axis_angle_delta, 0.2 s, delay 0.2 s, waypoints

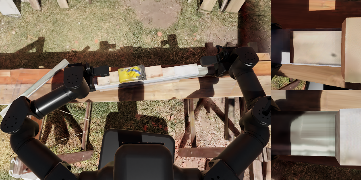R 535 -461 40, 0 0 -100, 100 10 0, 68. L 456 263 71, 0 1 -100, -99 -12 0, 63. Camera 158 13 1015, 26 -1 -97, -2 -100 0

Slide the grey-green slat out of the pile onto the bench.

right position: 0.0 -0.8 -0.2; rotation: 0.08 -0.32 0.95 0.8; gripper: 2.7
left position: 0.0 0.0 -0.1; rotation: -0.47 -0.45 -0.76 0.1; gripper: 2.2
